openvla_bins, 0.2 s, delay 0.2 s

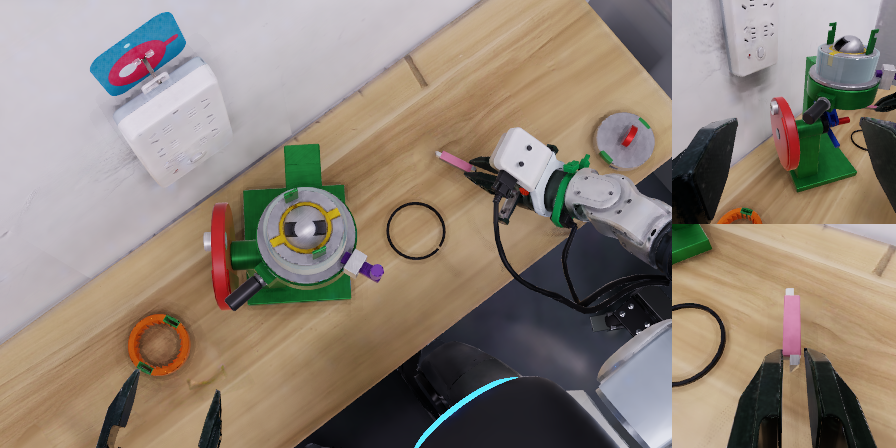R 166 -63 1039, -73 -24 64, 46 -87 19, 9. L -145 155 791, 26 -93 26, 97 25 -6, 69. Camera 1050, 0 -21 -98

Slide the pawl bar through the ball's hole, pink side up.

128 128 128 128 128 128 0 128 128 128 128 128 128 224
